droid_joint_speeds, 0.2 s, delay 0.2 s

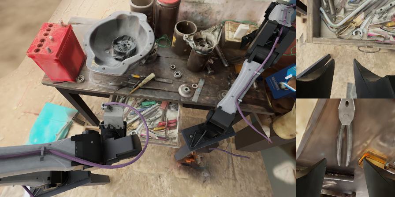R joints -51 139 129 -69 4 35, 326 -683 62, 7 -19 -98, -99 -9 -5, 61. L joints -95 78 49 -47 -41 -69, 69 62 91, 64 -23 -73, -34 -94 0, 31. Camera -115 0 702, 44 -14 -89, -29 -96 0

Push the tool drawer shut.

[0.01, 0.03, 0.04, -0.04, 0.01, 0.00, 0.30, -0.23, 0.57, 0.18, 0.30, -0.13, -0.11, 0.76]
